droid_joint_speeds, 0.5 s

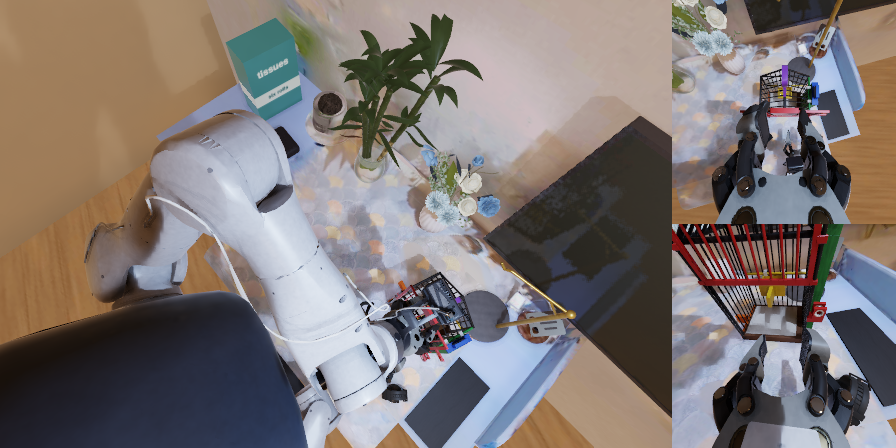R joints -100 -71 50 -106 -80 35 -1, 376 -69 103, 97 14 -22, 14 -99 -4, 47. L joints -58 -94 33 -113 -128 47 43, 420 -26 347, 74 4 -67, 5 -100 0, 36. Camera 230 -11 1020, 15 33 -93, 91 -41 0

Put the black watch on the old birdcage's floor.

[-0.30, -0.16, 0.12, -0.52, -0.43, 0.33, 0.97, 0.60, 0.00, 0.00, 0.00, 0.00, 0.00, 0.00, 0.00, 0.77]
